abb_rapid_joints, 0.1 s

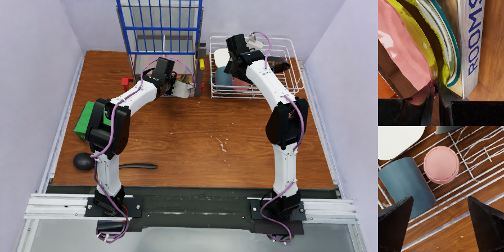R joints 21 128 122 -51 32 40, 525 -183 148, 62 -35 -71, -49 -87 0, 79. L joints -23 113 85 -19 -10 83, 507 166 108, 67 -11 -73, -71 16 -68, 4. Camera -168 68 934, 49 -3 -87, 1 -100 5
T_ROB_R: MoveAbsJ [20.7,128.2,121.7,-51.0,32.1,40.2], vmax, fine, tool0;
T_ROB_R: g_MoveTo 79.5;
T_ROB_L: MoveAbsJ [-23.0,113.2,84.5,-19.4,-9.7,83.3], vmax, fine, tool0;
T_ROB_L: g_MoveTo 4.1;

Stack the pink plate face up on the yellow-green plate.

T_ROB_R: MoveAbsJ [20.5,128.8,121.5,-50.1,31.9,40.0], vmax, fine, tool0;
T_ROB_R: g_MoveTo 79.9;
T_ROB_L: g_MoveTo 16.9;
